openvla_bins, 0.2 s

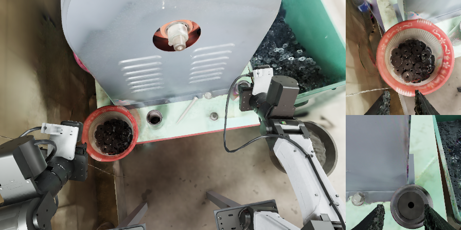R 237 -89 714, -13 -52 84, 99 -13 7, 39. L -235 80 553, 2 -33 94, 99 15 3, 26. Camera 801, 0 -25 -97

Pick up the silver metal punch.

137 134 126 132 121 114 106 148 123 140 124 128 139 69
